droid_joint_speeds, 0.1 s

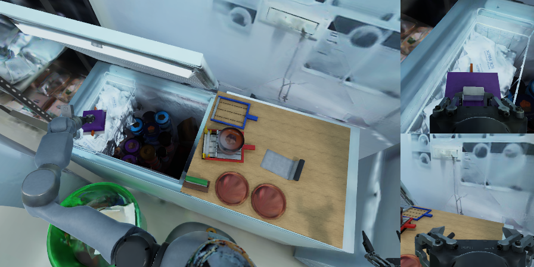R joints -122 55 121 120 64 -33 -54, 297 -472 312, 91 31 -27, 33 -94 2, 103. L joints 141 7 -81 -51 -101 28 12, 464 829 -16, 54 26 -80, 42 -91 -1, 36. Camera 104 57 1068, 39 14 -91, 33 -95 0

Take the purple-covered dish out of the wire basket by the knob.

[0.00, 0.00, 0.00, 0.00, 0.00, 0.00, 0.00, 0.00, 0.03, 0.02, 0.02, 0.00, -0.01, -0.01, 0.01, 1.00]
